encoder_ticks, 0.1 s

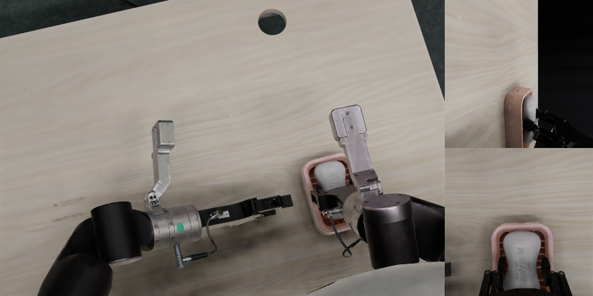R joints -3 41 -46 -116 83 28 -67, 278 -164 47, 38 -1 -93, -3 -100 0, 48. L joints -11 23 47 -71 -82 48 -21, 274 -58 57, 0 -93 -38, 0 -38 93, 54. Camera 155 54 1092, 22 -5 -98, -24 -97 0
2013,2516,1520,728,2992,2372,1285,48,1921,2307,2579,1241,1117,2595,1808,54

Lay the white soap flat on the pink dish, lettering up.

2013,2529,1542,673,3034,2391,1236,49,1921,2307,2579,1241,1117,2595,1808,55
